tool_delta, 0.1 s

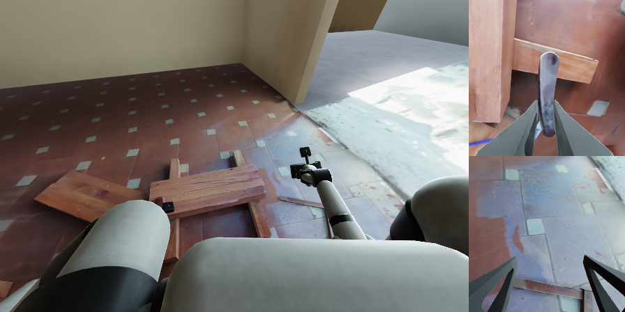R 351 620 514, 15 67 73, 98 -22 0, 89. L -336 714 252, 10 99 -9, 45 -13 -88, 21. Base. Camera 849, 1 72 69, 100 -1 0

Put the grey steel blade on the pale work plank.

R500500500500500500500 L519496497499499498495 B500500500
